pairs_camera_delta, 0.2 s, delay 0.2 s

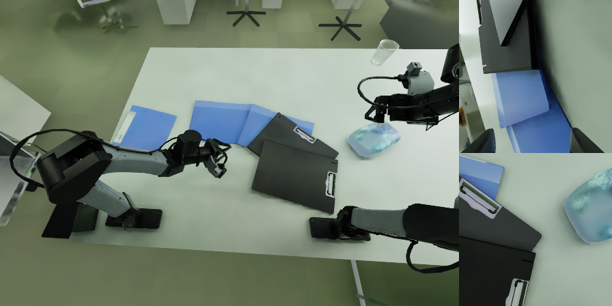R 450 -106 525, 4 2 100, 100 6 -4, 98. L -15 -10 733, 79 -14 59, -40 62 68, 44. Camera 727, -2 -47 -89

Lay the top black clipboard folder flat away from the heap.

R: position x=+0 y=+0 z=+0 grip=+1 | L: position x=+58 y=+18 z=-20 rotation rx=+2.5 ry=+17.0 rz=+21.4 grip=+1
